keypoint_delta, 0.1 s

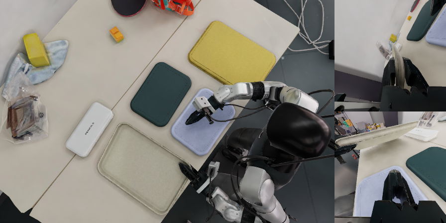R 76 1152 240, -78 32 -54, -50 22 84, 0. L 51 1106 85, -71 1 70, 33 89 32, 16. Camera 1217, 0 97 24, 100 0 0

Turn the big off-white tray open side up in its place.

R498496500498496499498496499 L504514502494505492506531508
